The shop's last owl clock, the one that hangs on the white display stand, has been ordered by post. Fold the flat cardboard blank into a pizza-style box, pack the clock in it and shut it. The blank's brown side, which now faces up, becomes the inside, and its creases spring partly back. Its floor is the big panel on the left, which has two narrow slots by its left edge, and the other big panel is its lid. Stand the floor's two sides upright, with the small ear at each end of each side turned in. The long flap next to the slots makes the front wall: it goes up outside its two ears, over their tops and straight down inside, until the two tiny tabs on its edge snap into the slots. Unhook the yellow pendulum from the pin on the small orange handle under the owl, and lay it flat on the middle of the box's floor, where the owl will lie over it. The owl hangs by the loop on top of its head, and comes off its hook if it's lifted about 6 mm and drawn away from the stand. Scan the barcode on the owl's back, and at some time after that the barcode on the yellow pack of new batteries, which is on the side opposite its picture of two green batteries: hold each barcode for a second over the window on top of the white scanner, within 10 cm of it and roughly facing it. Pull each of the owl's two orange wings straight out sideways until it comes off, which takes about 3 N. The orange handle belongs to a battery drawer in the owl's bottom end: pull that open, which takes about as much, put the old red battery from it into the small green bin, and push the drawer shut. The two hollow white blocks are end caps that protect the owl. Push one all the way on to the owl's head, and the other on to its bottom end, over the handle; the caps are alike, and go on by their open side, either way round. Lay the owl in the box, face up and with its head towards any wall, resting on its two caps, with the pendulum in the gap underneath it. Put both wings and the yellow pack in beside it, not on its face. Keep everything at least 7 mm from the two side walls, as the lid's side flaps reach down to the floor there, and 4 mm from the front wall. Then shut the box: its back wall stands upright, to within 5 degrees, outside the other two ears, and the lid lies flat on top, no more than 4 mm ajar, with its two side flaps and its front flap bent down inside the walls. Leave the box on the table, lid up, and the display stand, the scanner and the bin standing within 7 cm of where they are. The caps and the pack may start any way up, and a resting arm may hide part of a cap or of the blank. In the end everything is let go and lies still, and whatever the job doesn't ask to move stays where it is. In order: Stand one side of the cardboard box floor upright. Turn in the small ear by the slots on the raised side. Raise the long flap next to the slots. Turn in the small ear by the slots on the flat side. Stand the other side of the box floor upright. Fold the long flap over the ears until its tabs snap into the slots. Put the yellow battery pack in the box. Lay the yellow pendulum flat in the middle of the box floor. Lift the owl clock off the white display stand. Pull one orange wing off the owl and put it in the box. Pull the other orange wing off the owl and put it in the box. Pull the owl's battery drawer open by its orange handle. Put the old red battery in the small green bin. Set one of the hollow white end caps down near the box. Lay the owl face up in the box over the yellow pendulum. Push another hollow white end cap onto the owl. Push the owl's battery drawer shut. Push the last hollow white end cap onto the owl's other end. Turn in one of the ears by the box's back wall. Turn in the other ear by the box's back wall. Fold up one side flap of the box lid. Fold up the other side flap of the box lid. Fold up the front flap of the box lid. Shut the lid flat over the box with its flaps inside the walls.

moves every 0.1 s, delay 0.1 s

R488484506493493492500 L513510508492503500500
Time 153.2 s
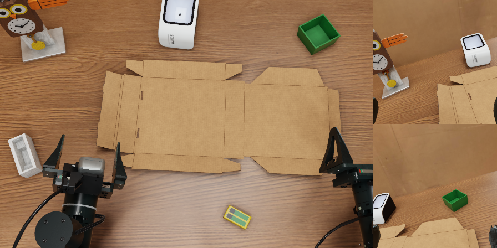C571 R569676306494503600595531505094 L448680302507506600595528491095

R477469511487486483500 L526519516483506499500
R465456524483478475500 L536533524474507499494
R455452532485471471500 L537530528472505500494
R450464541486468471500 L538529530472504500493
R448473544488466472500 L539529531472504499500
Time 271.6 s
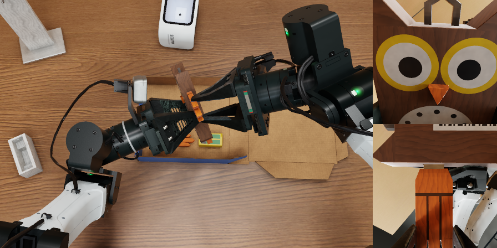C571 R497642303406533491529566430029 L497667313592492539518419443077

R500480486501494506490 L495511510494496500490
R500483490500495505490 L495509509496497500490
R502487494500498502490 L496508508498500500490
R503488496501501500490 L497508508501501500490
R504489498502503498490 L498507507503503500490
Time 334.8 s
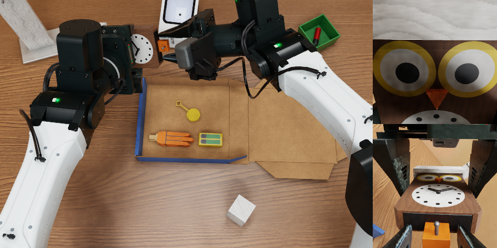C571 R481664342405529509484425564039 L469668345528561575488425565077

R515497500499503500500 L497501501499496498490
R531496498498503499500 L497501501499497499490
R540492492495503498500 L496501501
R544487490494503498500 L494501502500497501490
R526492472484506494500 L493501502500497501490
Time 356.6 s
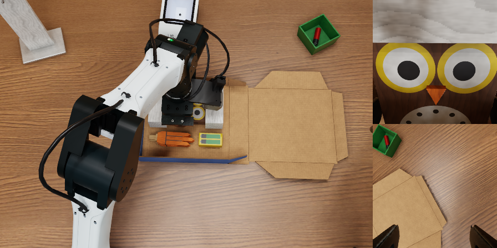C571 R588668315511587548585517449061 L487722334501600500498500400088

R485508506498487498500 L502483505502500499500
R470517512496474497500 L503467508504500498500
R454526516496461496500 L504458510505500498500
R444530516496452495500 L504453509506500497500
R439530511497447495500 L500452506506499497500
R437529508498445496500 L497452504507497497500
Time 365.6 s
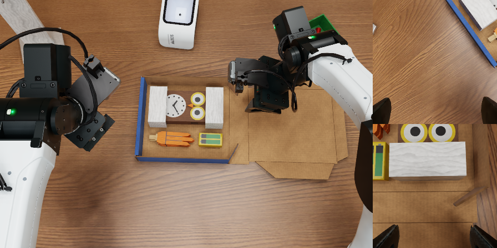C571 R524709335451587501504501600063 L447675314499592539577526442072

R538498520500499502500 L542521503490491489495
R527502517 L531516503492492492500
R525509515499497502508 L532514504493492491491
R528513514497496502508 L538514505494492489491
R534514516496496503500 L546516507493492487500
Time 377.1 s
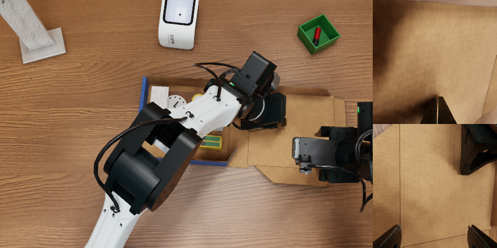C571 R557706299475588540503459591059 L547726325566575497575434496000

R510518485511510492500 L493512500501498505500
R510525498506509494500 L493513499500498506500
R509530500502507496500 L492513499500498506500
R507529503502506497500 L493513499501498505500
R506529502501504498500 L493512500501498505500
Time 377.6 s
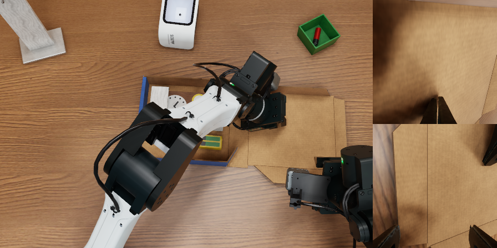C571 R558717295482584551506449586060 L547726325566575497575434496000

R505519501500504498500 L492513499500498506500
R504508502500503498500 L492513499500498506500
R503499506502503499500 L493513499500498506500
R503498506502503499500 L493512500501498505500
R503498506502503499500 L493512500501498505500
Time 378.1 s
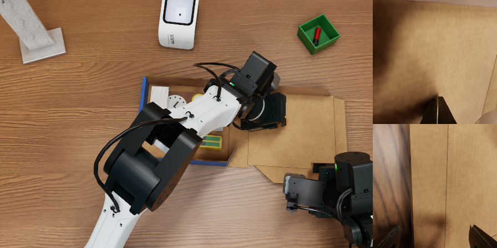C571 R559723293483585549506451587059 L547726325566575497575434496000

R503498506502503499500 L493513499500498506500
R503498505 L492513499500498506500
R502498503 L493513499501498505500
R501498503 L493512500501498505500
R500498502 L492513499500498506500
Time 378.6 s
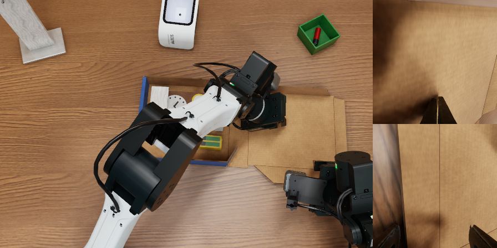C571 R560722295485585551508449586059 L547726325566575497575434496000

R500498502 L492513499500498506500
R500498502 L493513499500498506500
R499498502 L493512500501498505500
R499498502 L493512500501498505500
R499498502 L493513499500498506500
R499498502 L492513499500498506500
R499498502 L493513499501498505500
R499498501 L493512500501498505500
R500498501 L492513499500498506500
R500498501 L492513499500498506500
R500498508500502500500 L493513499500498506500
R500498514500504500500 L493512500501498505500
R501496518500503500500 L493512500501498505500
R503493518 L493513499500498506500
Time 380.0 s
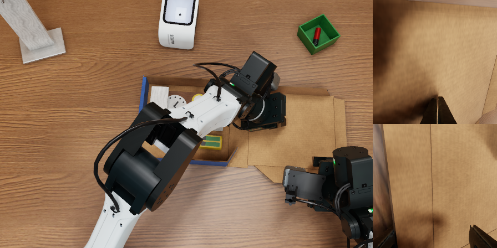C571 R559723297486586550509451587060 L547726325566575497575434496000

R503487518 L492513499500498506500
R503483519 L493513499500498505500
R504483520 L493512500501498505500
R505488520 L493513499500498506500
R505494520 L492513499500498506500
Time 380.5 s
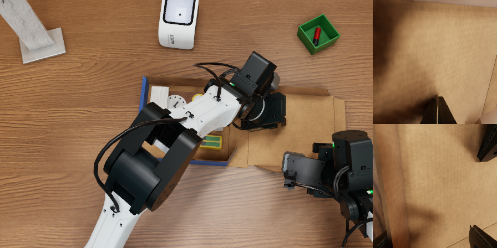C571 R559719303487586550509451587060 L547726325566575497575434496000

R505495524 L493513499500498505500
R504494520504500500500 L493512500501498505500
R503492516505500500500 L493513499500499505500
R503491512505500500500 L493513497500499505500
R503490512505500500500 L493513498500499505500
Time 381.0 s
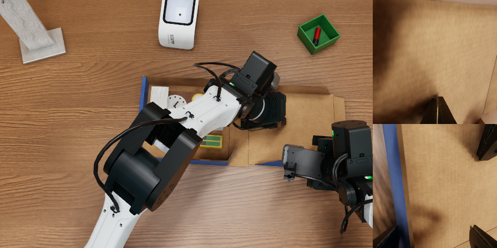C571 R560720306487587547510454588060 L547726326566575498575434496000

R503489507505500500500 L493513498500499505500
R502487502505500500500 L493513497500499505500
R502485497505500500500 L493513498500499505500
R502486491504500500500 L493513497499499505500
R503483489 L493513497499499505500
R502480488 L493512498500499505500
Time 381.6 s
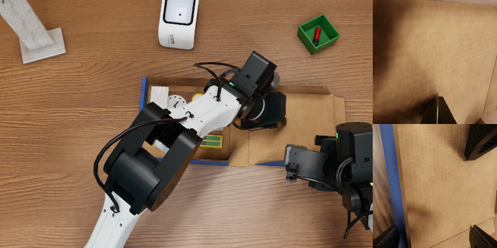C571 R560715304487585550510451586060 L547726326566575498575434496000

R501467492 L493512498500499505500
R500454497503501500500 L493512498500499505500
R503455503500507503500 L494512498500499505500
R507461507496514506500 L493512498500499505500
R514479514489526511500 L493512498500499505500
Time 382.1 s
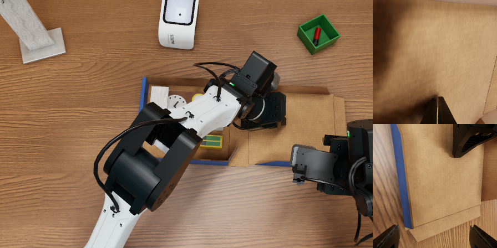C571 R560700302487587548513454588060 L547726326566575498575434496000

R520494519483536515500 L493512498500499505500
R523503521479543519500 L493512498500499505500
R522507519477546521500 L493512498500499505500
R520503520479547522494 L493512498500499505500
R518503521480547523494 L493512498500499505500
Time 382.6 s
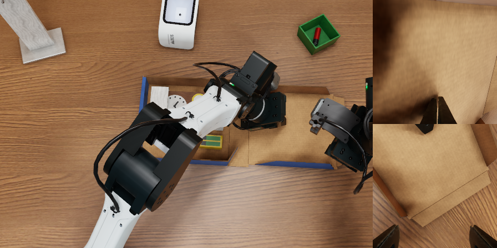C571 R570699311492596527563484576057 L547726326566575498575434496000

R517503521480547523495 L493512498500499505500
R516503521479547523500 L493512498500499505500
R515504522479547523500 L493512498500499505500
R515504523480547522500 L493512498500499505500
R511513518483540519500 L493512498500499505500
